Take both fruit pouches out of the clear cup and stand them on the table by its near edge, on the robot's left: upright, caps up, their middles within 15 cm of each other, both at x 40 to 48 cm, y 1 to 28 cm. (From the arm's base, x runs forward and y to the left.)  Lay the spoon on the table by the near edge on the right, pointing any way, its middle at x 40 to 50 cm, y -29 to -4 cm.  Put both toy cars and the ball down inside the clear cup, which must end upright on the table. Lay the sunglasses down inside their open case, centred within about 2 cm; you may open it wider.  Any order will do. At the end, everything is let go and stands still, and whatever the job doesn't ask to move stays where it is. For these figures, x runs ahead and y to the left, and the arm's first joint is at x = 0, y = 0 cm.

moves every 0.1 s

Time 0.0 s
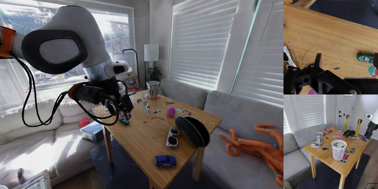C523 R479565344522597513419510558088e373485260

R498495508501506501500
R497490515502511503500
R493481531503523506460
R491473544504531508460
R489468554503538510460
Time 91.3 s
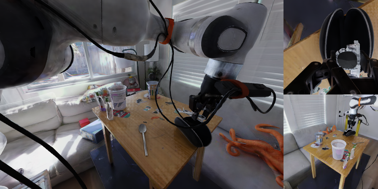C523 R556568343486599509403489480043e451500304

R503488483495501500490
R502490487497501500490
R502492489497501500490
R501493490497501501490
R501493490497501501490
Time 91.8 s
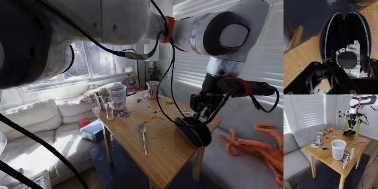C523 R557567342486599508403488480043e451501304

R501493491
R502493491
R502493491
R502493490
R501493490
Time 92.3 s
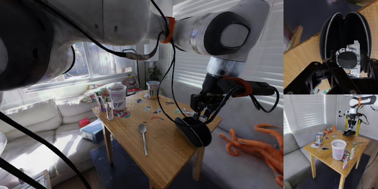C523 R557567342486599508403488480043e451501304

R501493490
R501493490
R501493491
R501493491
R500494486495504499490
R500495482493507499490
R499501482493508499490
R497505484493508499490
R496510486495506499490
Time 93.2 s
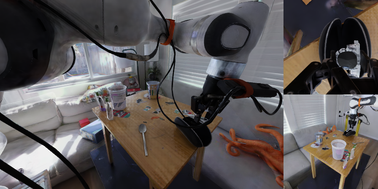C523 R557568339486599505402487483043e452501304

R496512489496505498490
R496512490496505498490
R495511490496504498490
R494510491496502498490
R494508491497501497490
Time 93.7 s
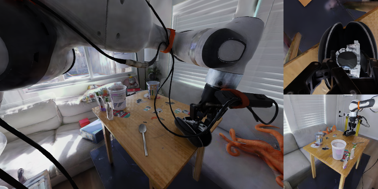C523 R556576338485599504402486484043e451501304

R493507491497499497490
R493505490497496497490
R492503490498495497490
R492502490498494498490
R493498490498496498490
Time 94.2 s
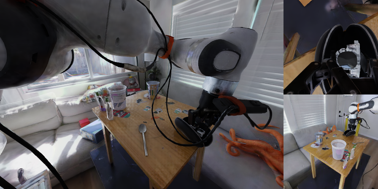C523 R555581338485599502403486479043e451500304

R494495491498498498490
R496492492498499497490
R496491492498500497490
R496491492498500497490
R496491492498500497490
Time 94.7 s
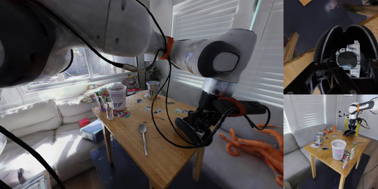C523 R555581338485599502404486477043e450500304

R496491492498500497490
R497492493498500497490
R497492493498500498490
R497492493498501498490
R497492492498501498490
R497492492498501498490
R497492492498501498490
R497492492498501498490
R497492492498501498490
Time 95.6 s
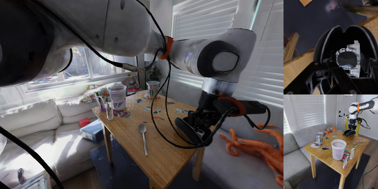C523 R555581337486599502404486477043e450500304

R497492493498501498490
R497494495
R497497498
R499499499
hold
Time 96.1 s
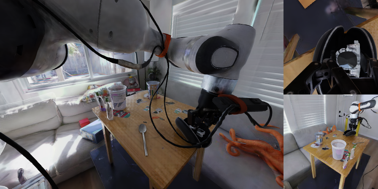C523 R554579336487599501404487476043e448498303

hold
hold
R500502500499503499490
R500502501499504499490
R499503502500505500490
R499502502500506500490
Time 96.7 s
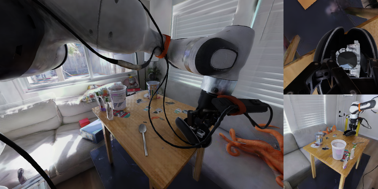C523 R554580336487599501403488479043e448498303

R499502503500506500490
R499502503500506500490
R499501503500505500490
R499500503500504500490
R499500503501503500514
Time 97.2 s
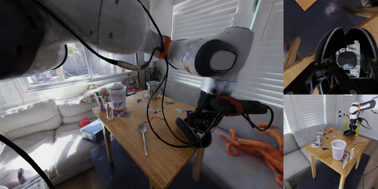C523 R554581336487599501402487483043e448498303

R499499503501502500507
R500492503501502500507
R502484503
R503477503
R503473503
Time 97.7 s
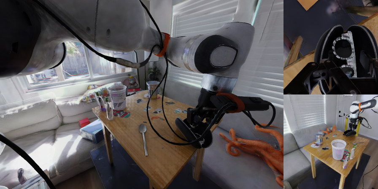C523 R555577336489599501402489483050e447497303

R503462503
R504453502
R499447500500502502538
R494444498500502502538
R491455496500502502535
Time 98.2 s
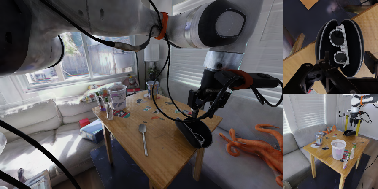C523 R554560337490599502402490483067e447497302

R489466496499502503526
R492481496499501503517
R495491497499501503508
R498498498499501503500
R499499498499501503500
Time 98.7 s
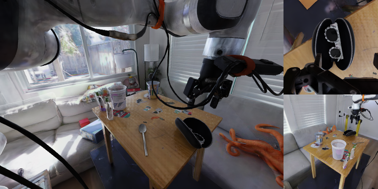C523 R552554336489599502402490483089e445495302

R499499498
R499499498
R500499498
R500499498
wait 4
R503501500
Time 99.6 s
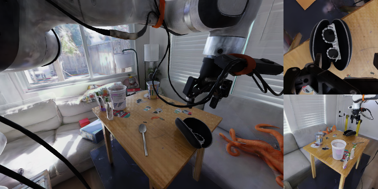C523 R551553335487599501402488484089e446496302

R503502501
R503502501
R502501501
hold
hold
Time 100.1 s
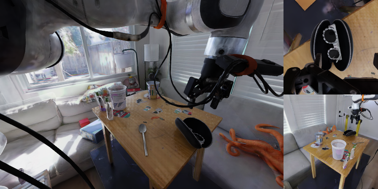C523 R552554335487599501402487484089e447497302

hold
hold
hold
hold
hold
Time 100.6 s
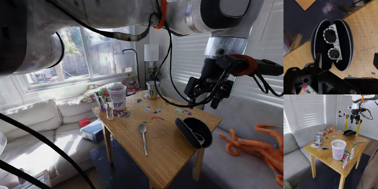C523 R552554335487599501402487484089e447497302

hold
hold
hold
hold
hold
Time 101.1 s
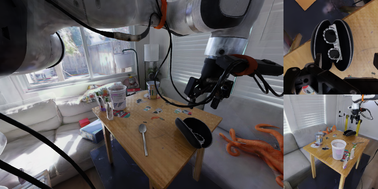C523 R552554335487599501402487484089e447497302

hold
hold
hold
hold
hold
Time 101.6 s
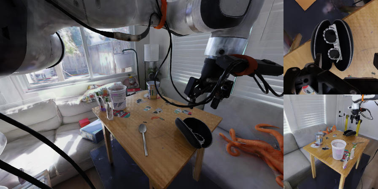C523 R552554335487599501402487484089e447497302

done
